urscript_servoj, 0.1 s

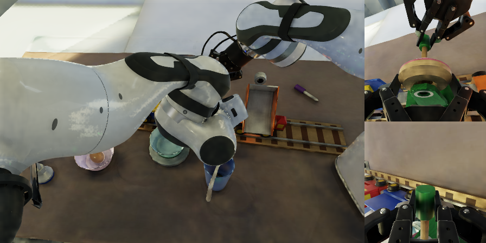R joints 4 34 22 -88 30 134 10, 671 -15 131, 5 60 -80, -8 -79 -60, 24. L joints -74 20 27 -116 89 146 -107, 576 -7 127, 87 6 -48, -8 -96 -27, 84. Camera 9 2 705, 63 8 -77, 9 -100 -3
servoj([0.0769, 0.5996, 0.3819, -1.5388, 0.5173, 2.3373, 0.1678]) # right
rq_move(184) # right
servoj([-1.2831, 0.3422, 0.4763, -2.0296, 1.5457, 2.5469, -1.8730]) # left
rq_move(11) # left

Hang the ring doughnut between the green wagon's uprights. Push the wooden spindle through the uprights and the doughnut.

servoj([0.0707, 0.5617, 0.3890, -1.5967, 0.5303, 2.3546, 0.1573]) # right
rq_move(255) # right
rq_move(129) # left
